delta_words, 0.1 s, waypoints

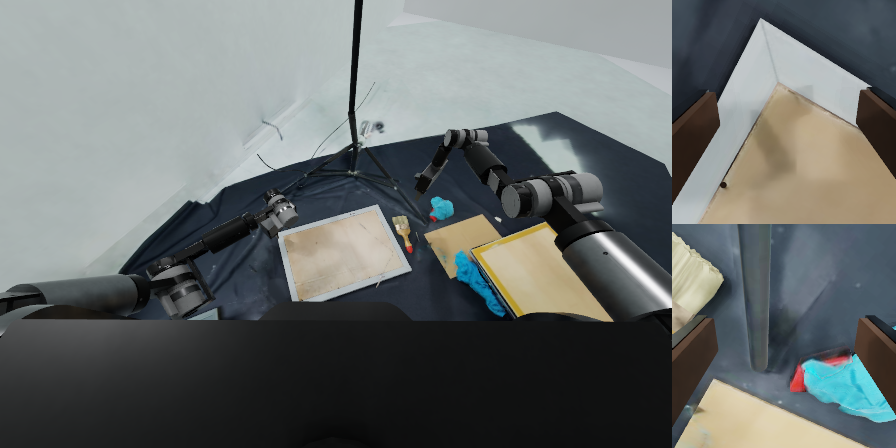R 376 796 623, 0 100 0, 64 0 77, 58. L -226 863 470, -10 99 12, 65 -2 76, 57. Base. Camera 929, 0 86 51, 100 0 0

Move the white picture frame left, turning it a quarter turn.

R right 0 cw 1 open 1 L left 19 down 13 away 8 tipnear 5 ccw 12 tipright 6 open 1 B500500500
